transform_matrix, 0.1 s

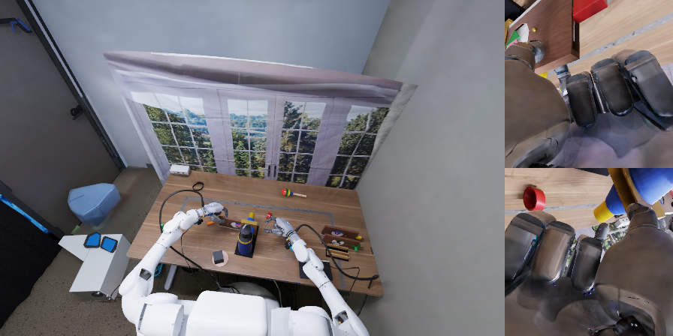R 527 -117 147, 12 76 -64, -99 16 0, 31, tips -45 -148 227, -42 -187 226, -17 -148 123, 4 -150 118, 19 -160 112. L 566 125 133, -4 -36 -93, 99 -16 2, 10, tips -63 150 220, -64 169 221, -34 144 124, -13 145 122, 3 152 113. Camera -98 -29 1280, 69 1 -72, 5 -100 4
right matrix: -0.097 -0.988 0.121 0.527 -0.633 0.156 0.759 -0.117 -0.768 -0.003 -0.640 0.147; gripper: 0.031; thumb: -0.045 -0.148 0.227; index: -0.042 -0.187 0.226; middle: -0.017 -0.148 0.123; ring: 0.004 -0.150 0.118; little: 0.019 -0.160 0.112
left matrix: 0.157 0.987 -0.043 0.566 0.917 -0.161 -0.364 0.125 -0.366 0.018 -0.931 0.133; gripper: 0.010; thumb: -0.063 0.150 0.220; index: -0.064 0.169 0.221; middle: -0.034 0.144 0.124; ring: -0.013 0.145 0.122; little: 0.003 0.152 0.113

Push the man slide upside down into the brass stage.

right matrix: -0.097 -0.988 0.121 0.527 -0.633 0.155 0.758 -0.118 -0.768 -0.003 -0.641 0.147; gripper: 0.033; thumb: -0.045 -0.149 0.226; index: -0.041 -0.186 0.226
left matrix: 0.166 0.985 -0.055 0.564 0.913 -0.174 -0.368 0.118 -0.372 0.011 -0.928 0.134; gripper: 0.000; index: -0.064 0.168 0.221
